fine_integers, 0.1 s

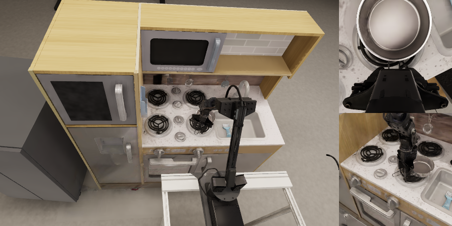R 312 4 120, -2 0 -100, -55 -84 1, 34. Camera -194 257 940, 58 -11 -81, -9 -99 8
31235,378,11986,30044,-8976,-333,3381

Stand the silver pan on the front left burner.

31502,297,11248,30031,-9082,-338,0
